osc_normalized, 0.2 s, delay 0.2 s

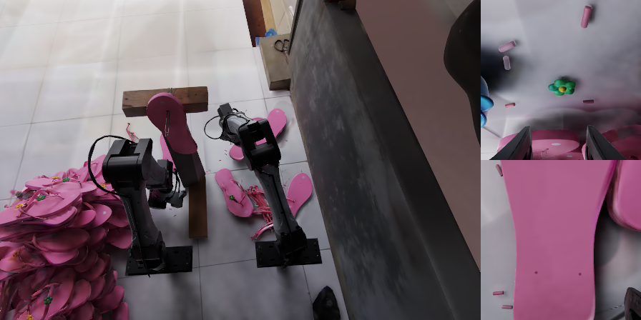R 497 -79 82, 24 -17 -96, -51 -86 2, 97. L 248 286 55, 2 45 -89, -100 7 1, 39. Camera -112 -48 1089, 46 -3 -89, -6 -100 0

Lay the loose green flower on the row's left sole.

[0.000, 0.000, 0.000, 0.000, 0.000, 0.000, -1.00, -0.008, 0.010, -0.070, 0.020, 0.001, -0.001, 0.22]
